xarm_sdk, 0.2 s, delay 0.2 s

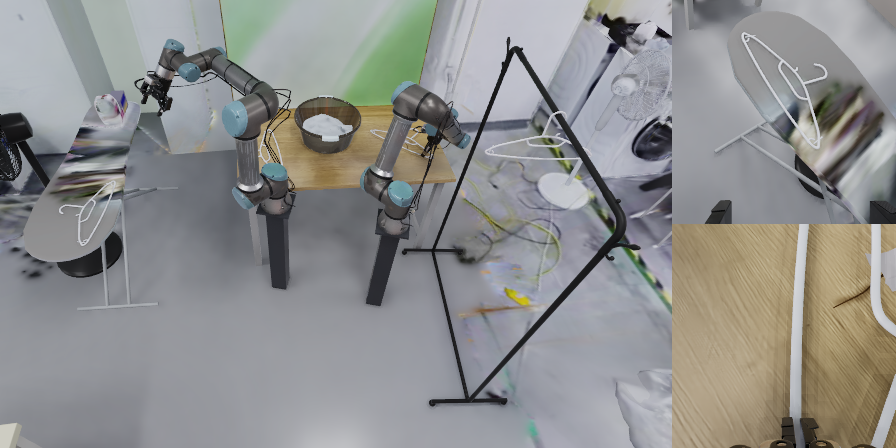R 526 -420 33, 7 24 -97, 95 -32 0, 7. L 76 862 394, -33 41 -85, 37 88 28, 87. Camera -1387 -127 1539, 65 5 -76, 16 -98 7
right.set_servo_cartesian([525.7, -419.5, 33.1, -179.8, -14.3, 71.6])
right.set_gripper_position(70)
left.set_servo_cartesian([76.2, 862.0, 393.7, 161.9, -26.6, 165.4])
left.set_gripper_position(847)

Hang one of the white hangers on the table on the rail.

right.set_servo_cartesian([527.9, -421.4, 49.5, -180.3, -14.2, 71.7])
right.set_gripper_position(0)
left.set_servo_cartesian([76.0, 862.2, 393.7, 161.9, -26.6, 165.4])
